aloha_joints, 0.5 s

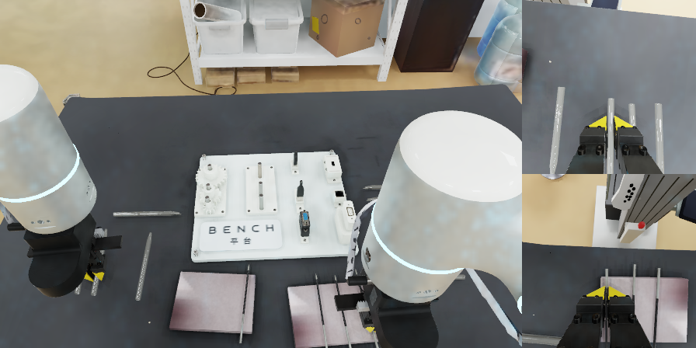R joints 1 -37 18 139 -71 33 -97, 377 -141 25, -2 -1 -100, -8 100 -1, 2. L joints 25 -24 -19 115 68 30 135, 469 307 18, -1 0 -100, -10 99 0, 8. Camera 182 24 592, 66 0 -75, -1 -100 -1
[0.445, -0.421, -0.338, 2.016, 1.184, 0.520, 2.353, 0.09, 0.013, -0.646, 0.308, 2.428, -1.243, 0.576, -1.694, 0.03]

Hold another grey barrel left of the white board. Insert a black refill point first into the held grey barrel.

[0.332, -0.405, -0.326, 1.972, 0.976, 0.421, 1.586, 0.00, 0.097, -0.591, 0.392, 2.253, -0.827, 0.512, -1.109, 0.00]
